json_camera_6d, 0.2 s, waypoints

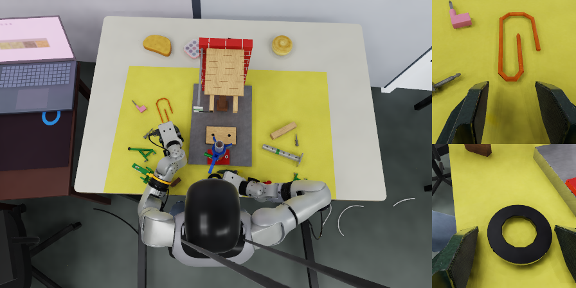R 2 135 1022, -84 -12 53, 31 -91 28, 66. L -179 -58 1063, -31 -62 72, 94 -32 12, 41. Camera 1024, 1 -30 -96
{"right": {"position": [0.002, 0.135, 1.022], "rotation": [-0.452, -0.399, -0.798, 0.310, -0.909, 0.279], "gripper": 0.066}, "left": {"position": [-0.179, -0.058, 1.063], "rotation": [-0.158, -0.713, -0.683, 0.938, -0.324, 0.121], "gripper": 0.041}}

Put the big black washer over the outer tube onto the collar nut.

{"right": {"position": [0.002, 0.135, 1.022], "rotation": [-0.453, -0.397, -0.798, 0.311, -0.909, 0.276], "gripper": 0.013}, "left": {"position": [-0.179, -0.058, 1.063], "rotation": [-0.149, -0.714, -0.684, 0.940, -0.317, 0.127], "gripper": 0.041}}
